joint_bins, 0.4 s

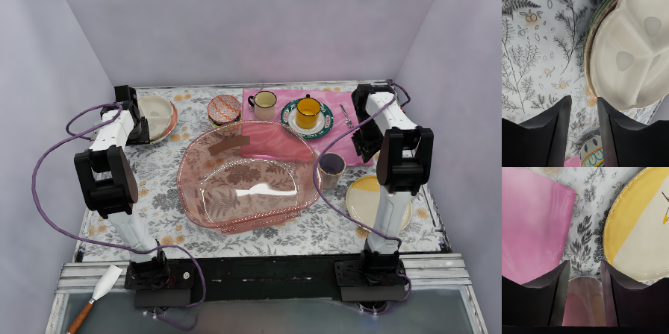R joints 0 118 97 -76 22 73, 359 -341 89, -9 -39 -92, -94 -26 21, 31. L joints 10 108 86 -47 -14 -89, 436 390 115, 32 30 -90, 91 16 38, 28. Camera -208 18 982, 51 1 -86, -1 -100 -2

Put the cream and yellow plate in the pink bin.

128 128 129 127 128 127 91 128 128 128 128 127 128 75
